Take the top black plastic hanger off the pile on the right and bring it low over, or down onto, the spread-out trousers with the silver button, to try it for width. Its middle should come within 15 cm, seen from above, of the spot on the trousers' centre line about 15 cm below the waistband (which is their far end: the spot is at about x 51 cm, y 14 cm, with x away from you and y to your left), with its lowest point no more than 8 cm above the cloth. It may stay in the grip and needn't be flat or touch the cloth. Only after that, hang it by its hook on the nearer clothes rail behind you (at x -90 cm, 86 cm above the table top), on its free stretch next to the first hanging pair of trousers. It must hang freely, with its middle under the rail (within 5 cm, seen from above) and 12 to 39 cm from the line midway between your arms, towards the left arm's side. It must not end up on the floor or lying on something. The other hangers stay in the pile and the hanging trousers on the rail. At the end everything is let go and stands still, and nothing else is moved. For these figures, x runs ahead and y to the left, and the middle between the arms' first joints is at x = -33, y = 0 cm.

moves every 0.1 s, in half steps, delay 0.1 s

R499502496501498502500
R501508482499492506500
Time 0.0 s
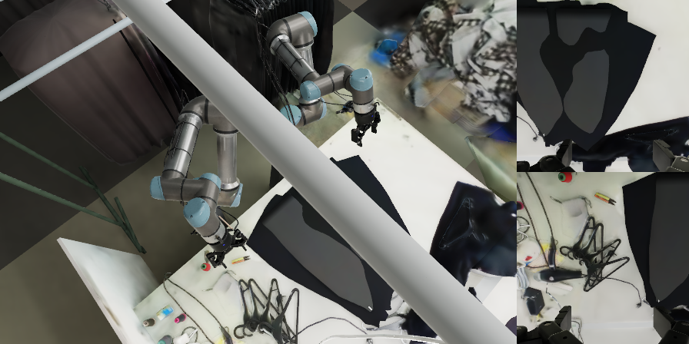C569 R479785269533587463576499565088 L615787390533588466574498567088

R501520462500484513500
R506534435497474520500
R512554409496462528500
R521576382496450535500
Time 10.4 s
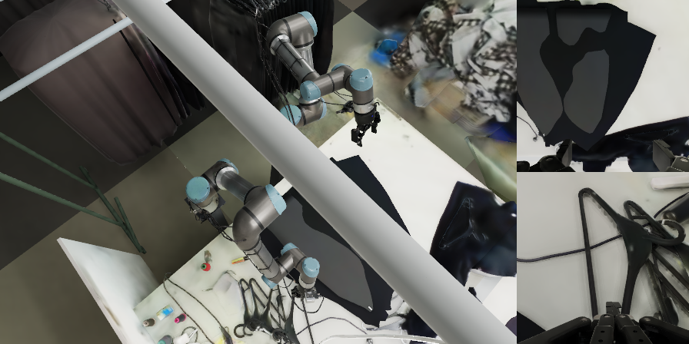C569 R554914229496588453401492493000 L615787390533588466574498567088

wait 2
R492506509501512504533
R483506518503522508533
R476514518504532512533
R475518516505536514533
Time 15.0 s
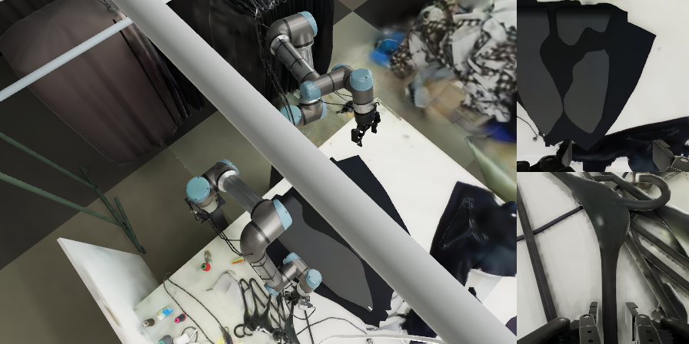C569 R544937223475589461404481520033 L615787390533588466574498567088

hold
R502498499500500500476
R500498500500500500485
R500500500500500500485
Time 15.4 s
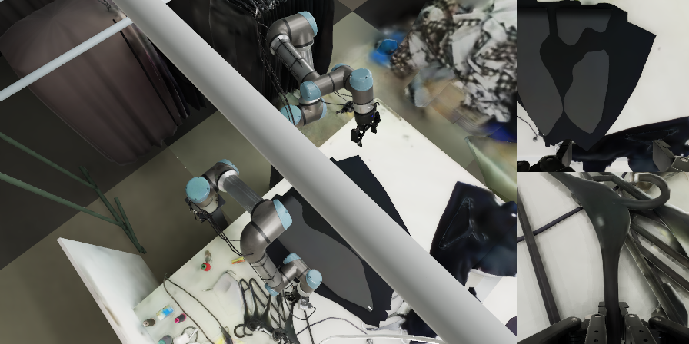C569 R544936223475589461404481520016 L615787390533588466574498567088

R500500500500500500485
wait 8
R500490500
R500482500
R504462502500496500490
R507444502500494500490
R523434508500482500490
R540426513500470500490
R557428520500458500490
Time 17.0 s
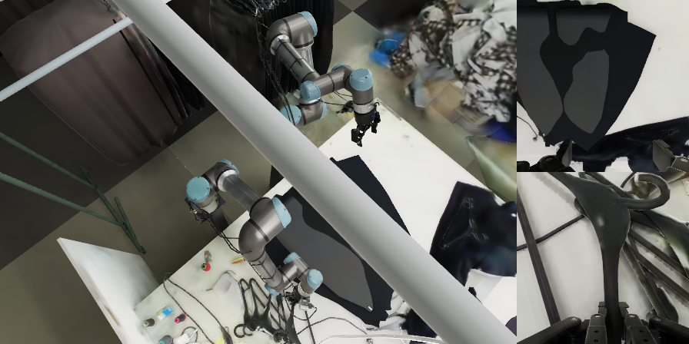C569 R545931223476589461403481518016 L615787390533588466574498567088

R570430523500448500490
R579434526500442500490
R583438528500440500490
R586440528500438500490
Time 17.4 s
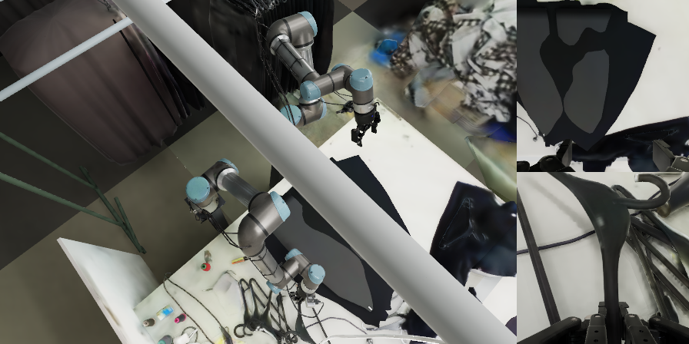C569 R552923225484589457402481498016 L615787390533588466574498567088

R586440528500436500490
R586440528500436500490
R587440530500436500490
R587440530499436498490
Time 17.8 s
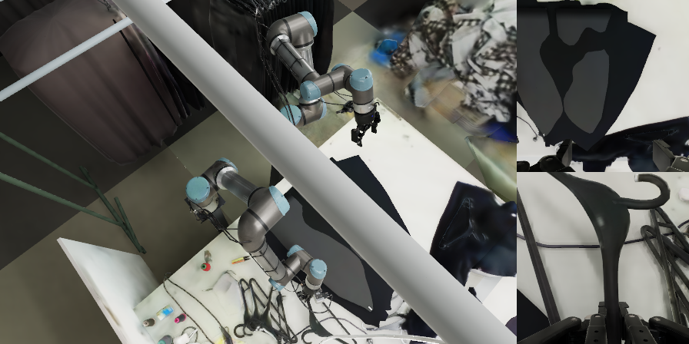C569 R563916229495589454406481473016 L615787390533588466574498567088

R587440530499436498490
R586440531499436498490
R586440531500436500490
R586440531500436500490
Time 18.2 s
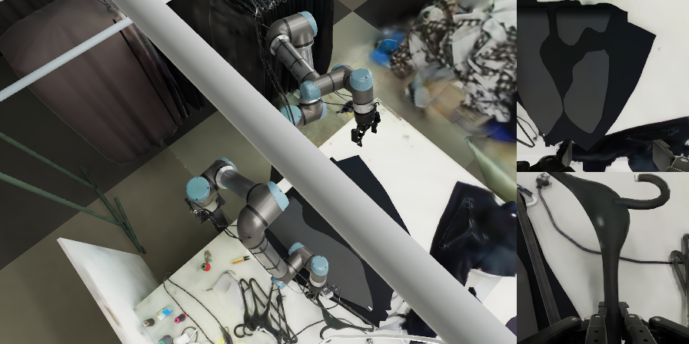C569 R573909232508589454416481449016 L615787390533588466574498567088

R587440530500436500490
R582444526500440500490
R575448526500446500490
R554460519499460498490
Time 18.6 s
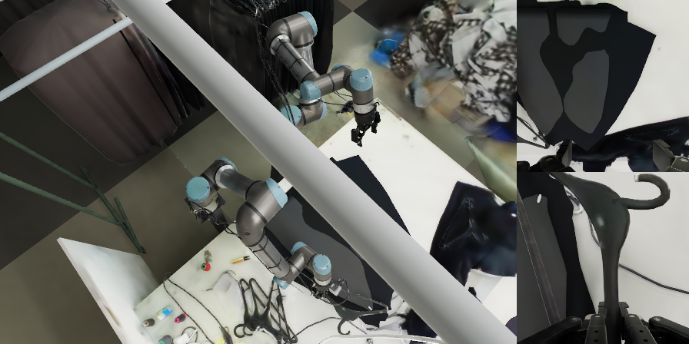C569 R583903235519589458432481429016 L615787390533588466574498567088

R538472514499474498490
R522482509499486498490
R514490505500492500490
R507494502
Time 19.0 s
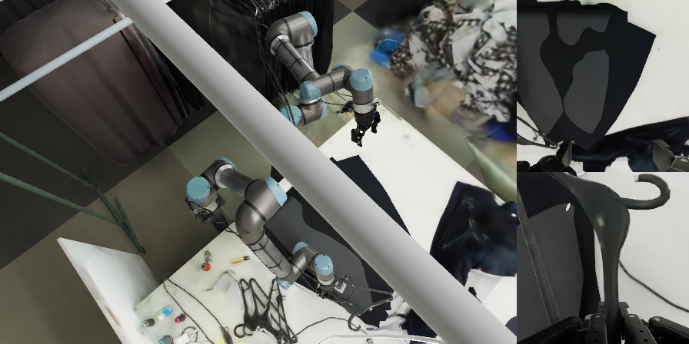C569 R588899237525589461442481421016 L615787390533588466574498567088

R504494502
R504496502
hold
hold
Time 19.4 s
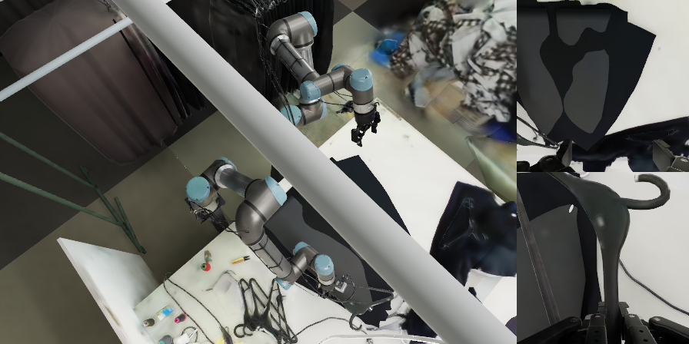C569 R588899237525589461443481420016 L615787390533588466574498567088

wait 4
R503504500500498500490
R518514501504488502490
R542526506508472507490
R567542512514454512490
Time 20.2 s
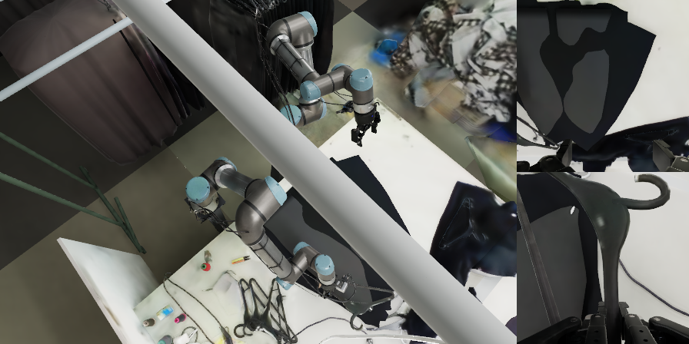C569 R589898237526589462444481419016 L615787390533588466574498567088

R589556518518438514490
R606562528522424513490
R615566536524414512490
R618564544526408508490
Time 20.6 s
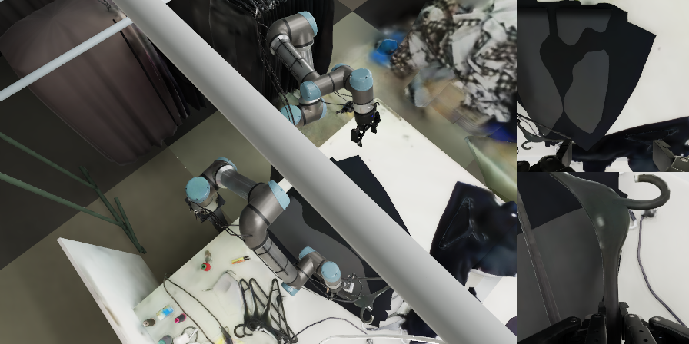C569 R601905240529593477470486406016 L615787390533588466574498567088

R615560546526406505490
R607552550526410501490
R593544548522420496490
R575534544518432494490
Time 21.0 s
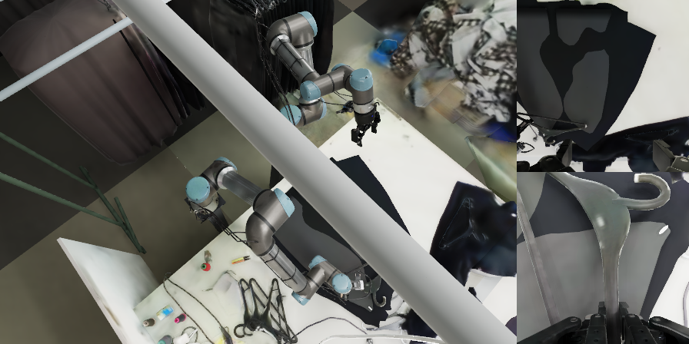C569 R615911245532595498507496400016 L615787390533588466574498567088

R555524534515450494490
R535518524509468496490
R519512516506482498490
R509508508504490499490
